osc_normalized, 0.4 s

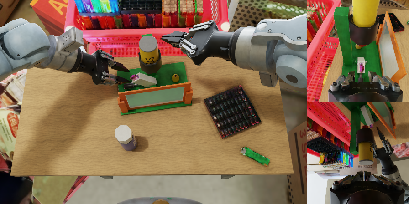R 487 -32 805, 43 75 -50, -86 50 0, 4. L 489 76 609, 8 -64 -76, -99 -13 0, 33. Camera 136 -29 1364, 34 4 -94, -1 -100 -4

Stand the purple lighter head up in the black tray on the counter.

[0.000, 0.000, 0.000, 0.000, 0.000, 0.000, 0.93, 0.005, -0.042, -0.043, 0.003, 0.000, -0.007, 0.34]
